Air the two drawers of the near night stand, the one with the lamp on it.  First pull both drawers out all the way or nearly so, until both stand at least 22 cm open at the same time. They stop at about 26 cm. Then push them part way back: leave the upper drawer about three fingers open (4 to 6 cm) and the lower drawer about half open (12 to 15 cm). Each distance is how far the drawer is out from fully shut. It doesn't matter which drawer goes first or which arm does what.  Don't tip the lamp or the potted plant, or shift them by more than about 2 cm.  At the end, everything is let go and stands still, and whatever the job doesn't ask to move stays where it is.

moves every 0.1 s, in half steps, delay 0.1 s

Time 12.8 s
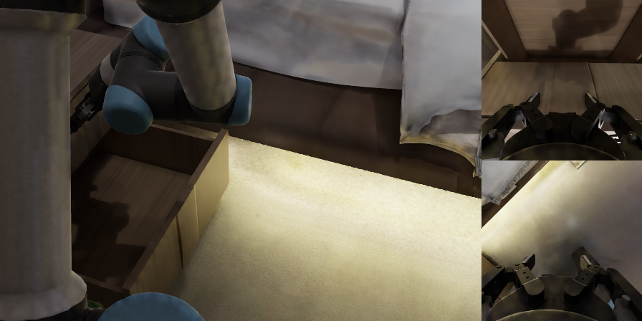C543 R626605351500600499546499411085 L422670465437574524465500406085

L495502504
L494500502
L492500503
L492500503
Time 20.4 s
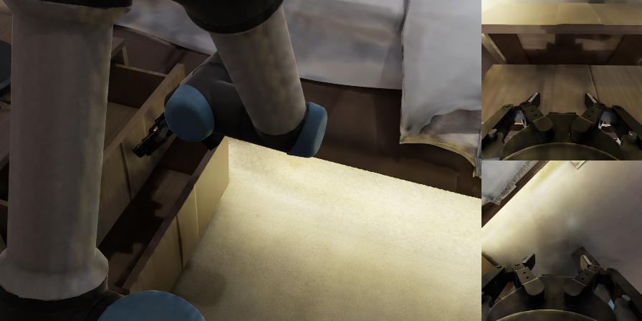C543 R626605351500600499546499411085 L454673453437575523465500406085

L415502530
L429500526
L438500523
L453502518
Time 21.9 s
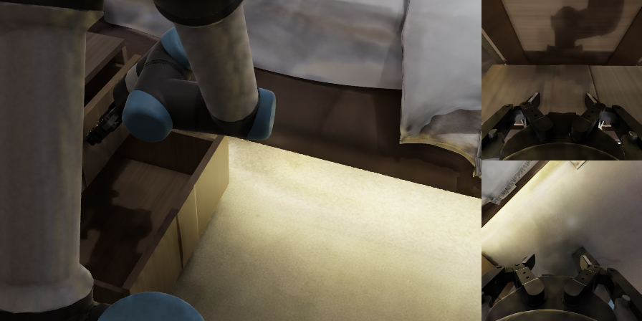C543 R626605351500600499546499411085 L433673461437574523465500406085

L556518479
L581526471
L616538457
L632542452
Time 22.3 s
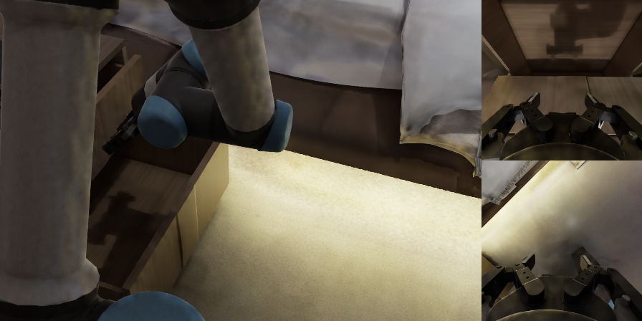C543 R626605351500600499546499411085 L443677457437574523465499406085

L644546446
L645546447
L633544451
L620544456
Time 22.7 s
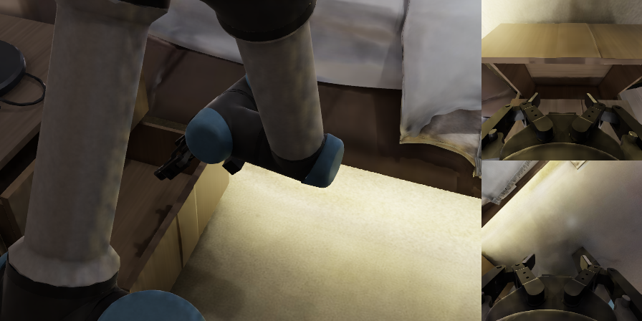C543 R626605351500600499546499411085 L468685448437574523465500406085

L585554465
L561566473
L525582487
L509592495
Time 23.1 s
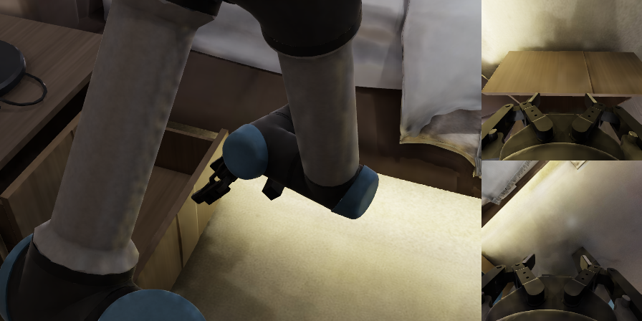C543 R626605351500600499546499411085 L483695443437574523465500406085

L485578505
L473556509
L461526515
L455514517
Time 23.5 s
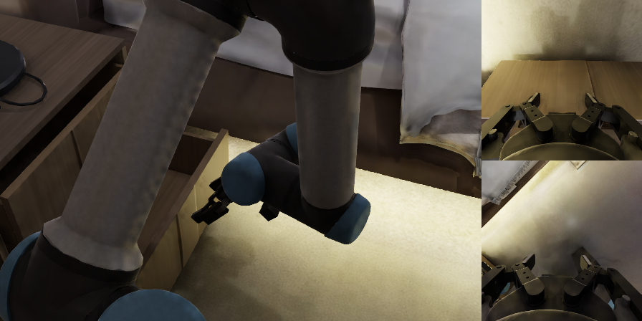C543 R626605351500600499546499411085 L481708443437574523465500406085

L437502525
L423500530
L417500530
L421500528
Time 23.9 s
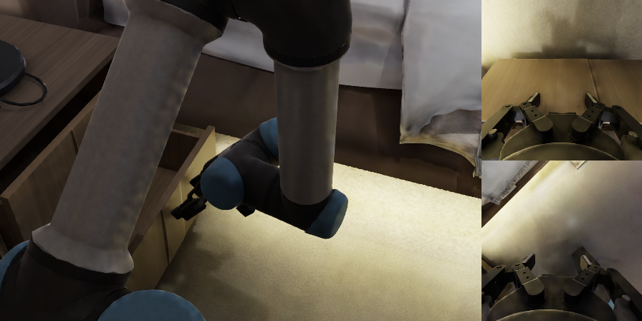C543 R626605351500600499546499411085 L469709448437575523465500406085

L432500525
L440500522
L455500517
L461500515
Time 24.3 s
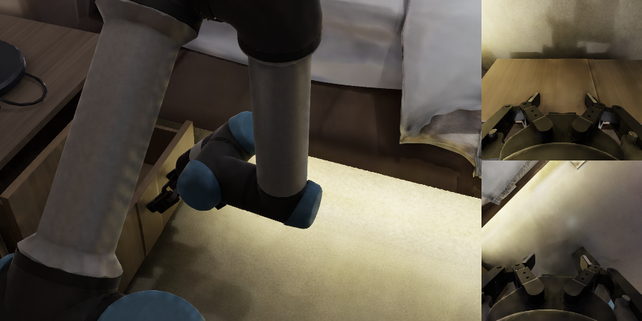C543 R626605351500600499546499411085 L457709452437575523465500406085

L474500511
L483500506
L492500503
hold
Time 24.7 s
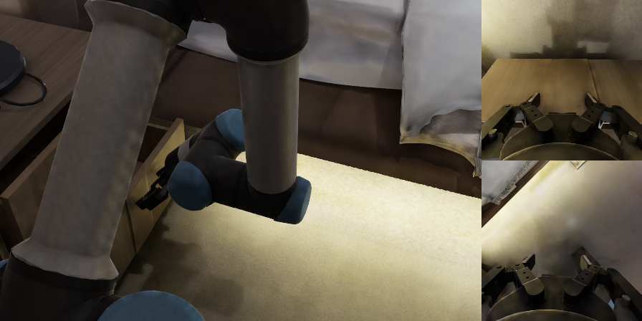C543 R626605351500600499546499411085 L453709454437575523465500406085

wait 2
L509496497
L519492494
L543478484
L562466477
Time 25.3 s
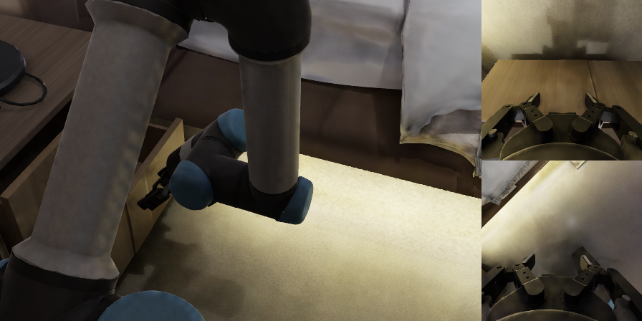C543 R626605351500600499546499411085 L455708453437574523465499406085

L573438473
L572418476
L561398480
L553392482
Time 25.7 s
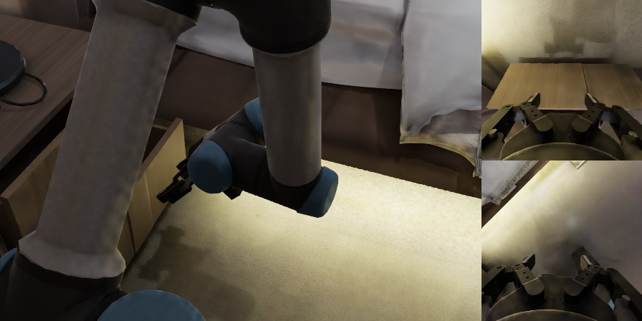C543 R626605351500600499546499411085 L466697449437574523465499406085

L544398485
L539408485
L528436489
L521456493
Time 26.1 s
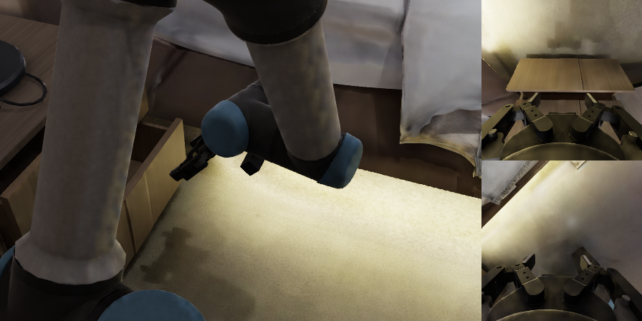C543 R626605351500600499546499411085 L474680446437574523465499406085

L509480497
L506490500
L504498499
L504498499
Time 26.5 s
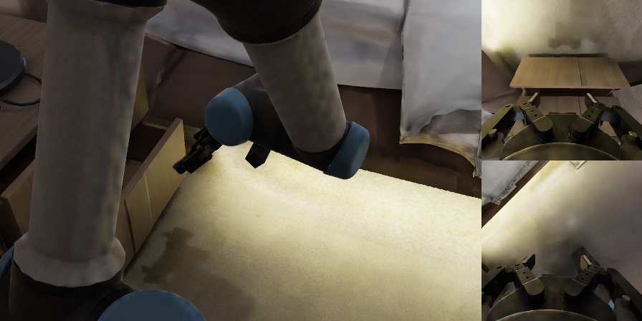C543 R626605351500600499546499411085 L475676446437574523465499406085

hold
hold
hold
hold
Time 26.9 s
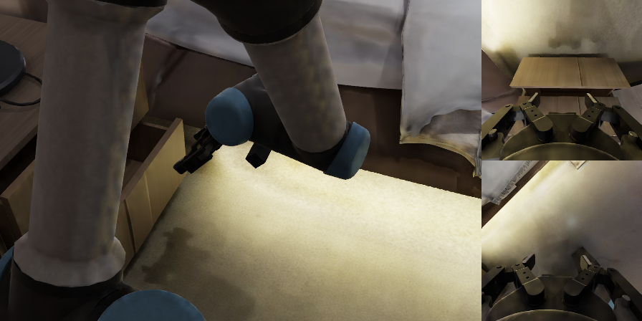C543 R626605351500600499546499411085 L475676446437574523465499406085

hold
hold
hold
hold
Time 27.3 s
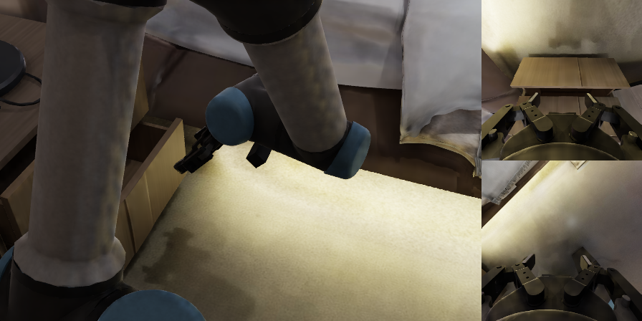C543 R626605351500600499546499411085 L476676445437574523465500406085

hold
hold
hold
hold
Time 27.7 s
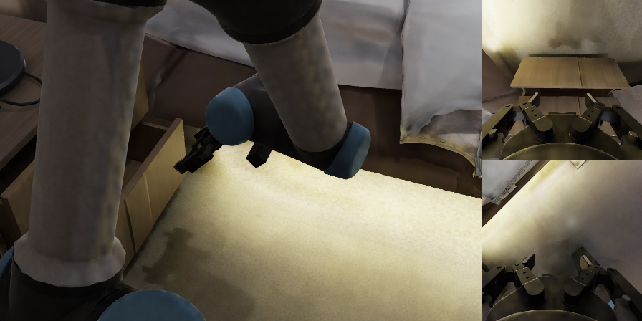C543 R626605351500600499546499411085 L476676445437574523465500406085

done
